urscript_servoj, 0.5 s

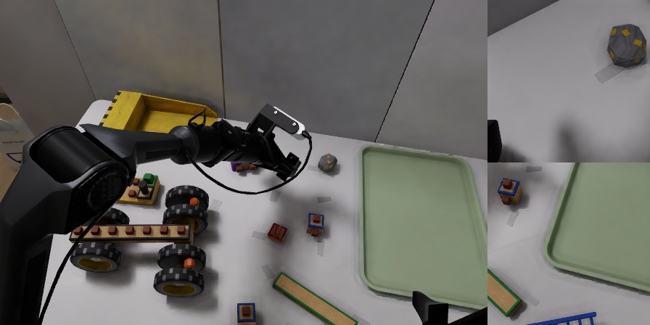R joints 21 35 -27 -6 40 6, 195 -243 216, 68 22 -70, 31 -95 -1, 100. L joints -27 125 -82 -61 8 64, 492 29 88, 59 -44 -68, -56 -83 5, 89. Camera -20 -9 693, 61 14 -78, 22 -97 0
servoj([0.3701, 0.6142, -0.4700, -0.0982, 0.7017, 0.1037]) # right
rq_move(1) # right
servoj([-0.4650, 2.1833, -1.4288, -1.0709, 0.1412, 1.1250]) # left
rq_move(27) # left

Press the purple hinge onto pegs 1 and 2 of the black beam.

rq_move(0) # right
servoj([-0.6160, 2.1732, -1.3232, -1.2209, -0.3182, 0.9007]) # left
rq_move(25) # left
